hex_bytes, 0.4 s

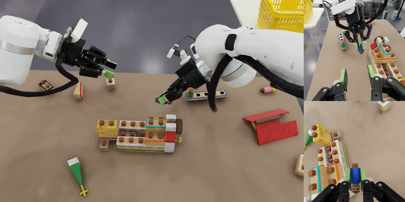R 40 671 546, -71 70 -9, 27 38 88, 22. L -133 582 597, 91 40 -11, -5 -16 -99, 45. Camera 778, 0 78 62, 100 0 0

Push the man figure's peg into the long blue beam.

85F8026F58017FCBA0FE78008008008008008007FC
